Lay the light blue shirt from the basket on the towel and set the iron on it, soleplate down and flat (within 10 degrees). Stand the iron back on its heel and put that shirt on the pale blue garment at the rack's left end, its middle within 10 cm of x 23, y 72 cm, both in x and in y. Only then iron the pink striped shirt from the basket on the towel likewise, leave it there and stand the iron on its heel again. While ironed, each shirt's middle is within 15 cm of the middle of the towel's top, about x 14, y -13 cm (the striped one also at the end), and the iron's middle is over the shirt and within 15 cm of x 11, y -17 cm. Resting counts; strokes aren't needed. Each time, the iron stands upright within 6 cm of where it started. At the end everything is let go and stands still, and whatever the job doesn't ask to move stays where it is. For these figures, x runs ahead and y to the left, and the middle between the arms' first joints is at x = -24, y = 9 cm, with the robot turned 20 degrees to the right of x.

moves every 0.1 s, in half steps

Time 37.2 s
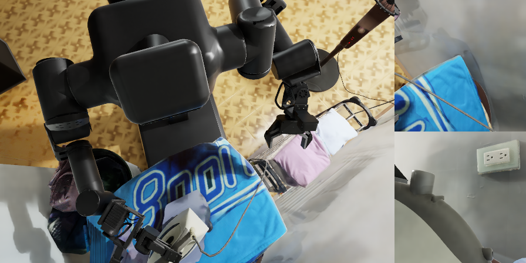C577 R487689202588503452495600497024e394693299 L572700281500559419400499499107e537663401

R554440536464492507490
R538462525479494502490
R538458525479494502490
R549456532467492506490
R538456525477492499490
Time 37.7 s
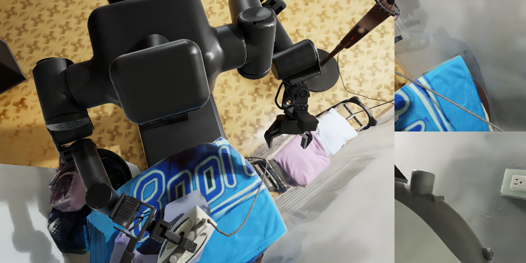C577 R497685210591502458486596475024e395693299 L572700281500559419400499499107e537663401

R540458525477492501490
R551460531468494509490
R538456527477494499490
R538456525477492499490
R546466527468494507490
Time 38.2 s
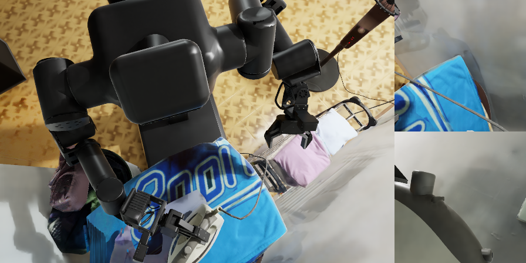C577 R507684217593504462479587456024e397694297 L572700281500559419400499499107e537663401

R559462540464490507490
R558464542464488507490
R557468537464490507490
R556472537462490507490
R555476538462488507490
